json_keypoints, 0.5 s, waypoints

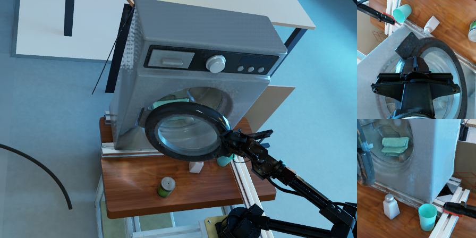R 184 54 254, 52 -19 -83, -36 83 -42, 0. Camera -203 497 918, 54 -37 -75, -21 -93 31
{"arm": {"points": [120.9, 76.5, 353.2, 187.5, 45.9, 257.7, 180.2, 62.6, 249.4]}}

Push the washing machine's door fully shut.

{"arm": {"points": [150.7, 40.1, 344.8, 232.7, 17.9, 259.5, 230.4, 37.2, 254.6]}}
